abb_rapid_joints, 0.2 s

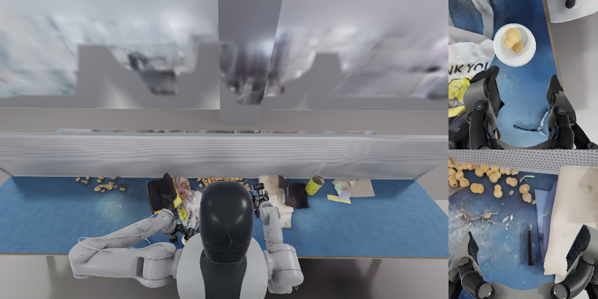R joints -90 -80 92 -127 -76 -3 63, 453 -231 205, 81 14 -57, 16 -99 -2, 121. L joints 51 -1 -27 -137 57 -52 -38, 185 267 145, -8 -20 -98, -94 34 1, 59. Camera -107 -5 1295, 67 0 -75, 1 -100 0
T_ROB_R: MoveAbsJ [-89.6,-79.8,91.6,-127.3,-76.5,-2.6,63.4], vmax, fine, tool0;
T_ROB_R: g_MoveTo 120.6;
T_ROB_L: MoveAbsJ [50.8,-0.9,-27.1,-136.6,57.4,-52.1,-38.3], vmax, fine, tool0;
T_ROB_L: g_MoveTo 58.7;

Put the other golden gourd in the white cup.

T_ROB_L: MoveAbsJ [50.7,1.3,-27.3,-136.1,59.8,-52.6,-34.7], vmax, fine, tool0;
T_ROB_L: g_MoveTo 59.7;
